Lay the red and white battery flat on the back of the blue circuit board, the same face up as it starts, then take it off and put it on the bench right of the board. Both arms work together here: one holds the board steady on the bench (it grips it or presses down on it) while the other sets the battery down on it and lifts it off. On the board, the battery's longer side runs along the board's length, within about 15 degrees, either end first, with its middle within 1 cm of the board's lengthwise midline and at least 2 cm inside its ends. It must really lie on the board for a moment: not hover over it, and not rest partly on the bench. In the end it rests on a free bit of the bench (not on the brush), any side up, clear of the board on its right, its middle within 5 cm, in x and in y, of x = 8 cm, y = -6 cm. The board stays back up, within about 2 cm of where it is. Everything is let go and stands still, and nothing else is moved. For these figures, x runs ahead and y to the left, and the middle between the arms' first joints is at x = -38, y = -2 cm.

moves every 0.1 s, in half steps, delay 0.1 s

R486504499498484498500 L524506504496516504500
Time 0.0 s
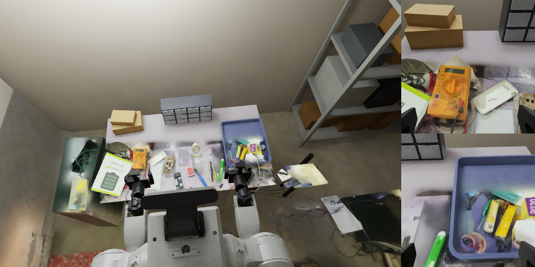C562 R539799364491540591600502509089e548784206 L416792355489534593599501512089e439785197

R472504495496468496500 L548514505489532505500
R472506495495462491500 L556516508487540509500
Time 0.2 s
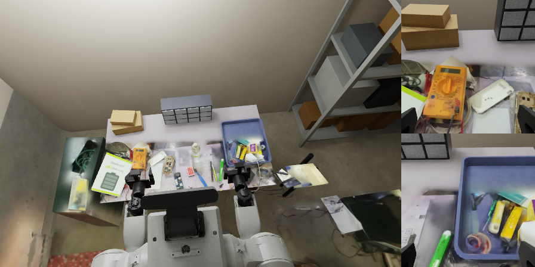C562 R536799364484540590599502516089e551784207 L420792355495535593600502505089e436786197

R476508496493464489500 L549516509489538509500
R472506497493464491500 L549520509489538509500
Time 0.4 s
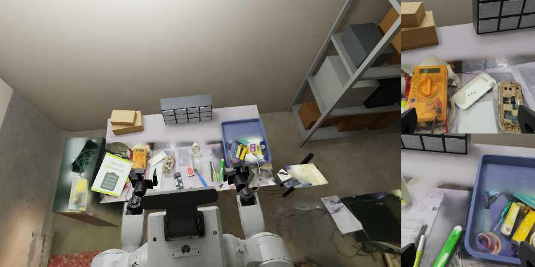C562 R534800363476542588597500526089e558784208 L424793356504538592600504494089e430786198

R468506497495462493500 L554522508487538509500
R472506497495462493500 L552522507487538509500
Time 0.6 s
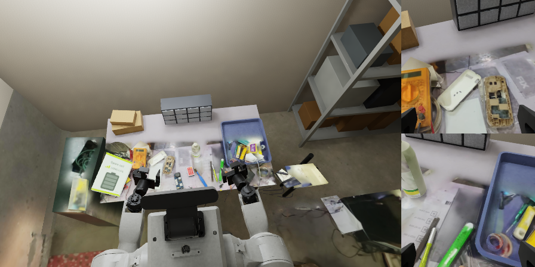C562 R530801363463546581591498542089e569784212 L431795357519543588597506477089e419786201

R474506497495462491500 L547520509489538509500
R474506497495462491500 L545522511489538509500
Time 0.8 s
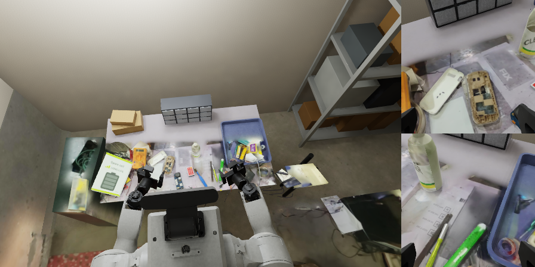C562 R526802362454548574584498554089e577783216 L437797357529547583593507463089e411785205

R474504497497462492500 L545526511489538509500
R474506499497462492500 L545526511489538509500
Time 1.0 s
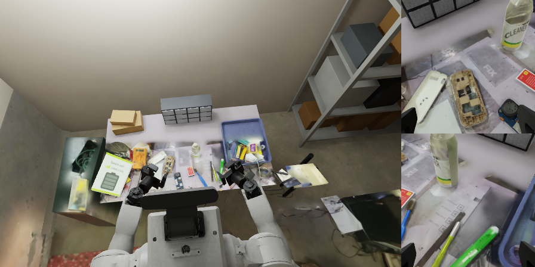C562 R523803361445551566576497565089e584781221 L442800358539551576586508450089e403785210

R472506499495462491500 L543524510489538509500
R474502501495464491500 L541524510489536511500
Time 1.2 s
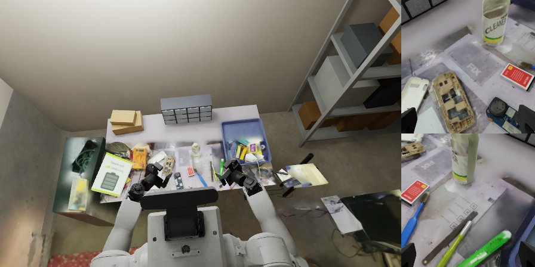C562 R520804360438554557566497575089e591780227 L448802358549555568578508438089e397784216

R476500502497464492500 L539524512491536511500
R476502502497462494500 L541526512491538509500
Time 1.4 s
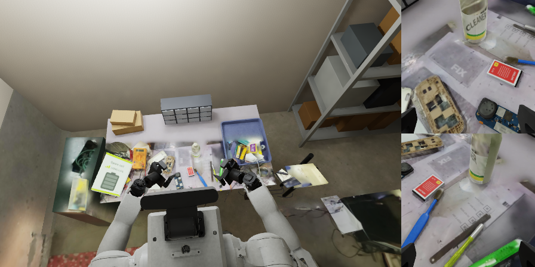C562 R516805359432557547555497584089e597778234 L453805359555559559569507428089e391783224

R476504502497462494500 L539528514489536509500
R489498509501480494500 L519514514495520506500
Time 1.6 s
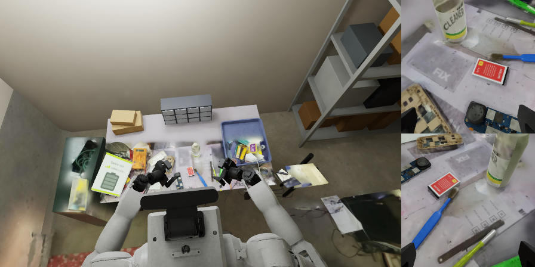C562 R513806358427559535542498591089e601777242 L458808359561563548558505419089e387782231

R491496509500482496500 L517510514498518504500
R484502500498478496500 L524518504493522505500
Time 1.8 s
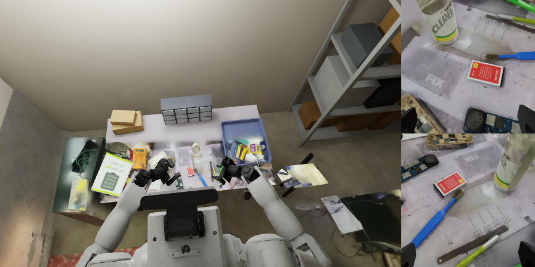C562 R512806359426560530536498593089e604776247 L460809361563565542552506415089e384781238

R480504498496478496500 L530524501491524505500
R495494510500488498500 L511506511498512504500
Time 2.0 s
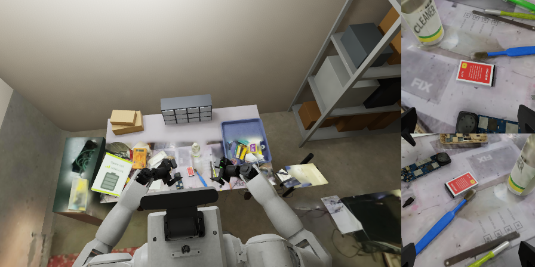C562 R509807357424562522527500596089e604775251 L463812359566567534544503410089e383781242

R495496508500490498500 L507504511498508502500
R492500501500488498500 L512512501496512504500
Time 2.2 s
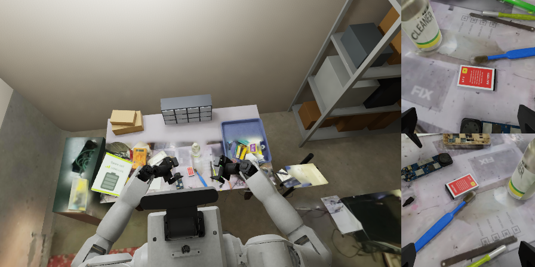C562 R509806359424562519524499597089e605775255 L464812361566568532540504409089e383780246

R488502497498488498500 L516518498496512504500
R492498501500490498500 L512512503498510502500
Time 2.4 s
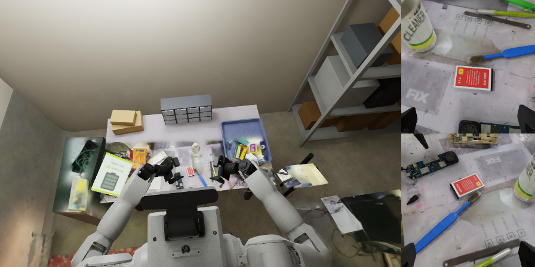C562 R508807358424563515519500598089e605774257 L466813361567569527536502407089e382780248

R494498503500490498500 L510508505498510502500
R492500501500490498500 L512510503496510502500
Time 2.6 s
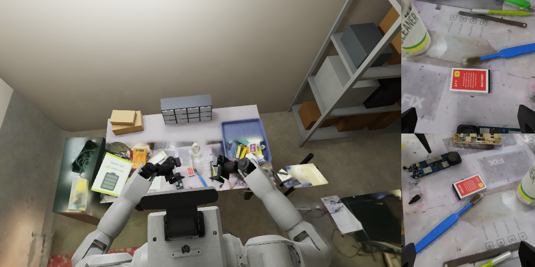C562 R507807358424564512516500599089e606774259 L467814361567570525533502406089e382780250

R492500501500492498500 L514508501496510502500
R496498502 L508506503
